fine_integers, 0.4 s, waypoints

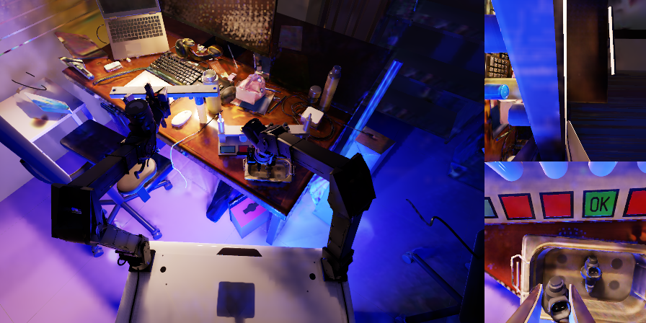R 342 -66 76, 36 7 -93, 2 -100 -7, 27. L 460 249 285, 99 -10 -1, 1 1 100, 17. Camera -177 -36 839, 56 3 -83, 5 -100 -1
34228,-6603,7639,-30154,-71,-5592,2651,46015,24864,28549,12539,11414,11232,1694

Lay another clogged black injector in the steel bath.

33854,-6551,7252,-30226,-218,-5499,0,46042,24924,28569,12535,11363,11323,0
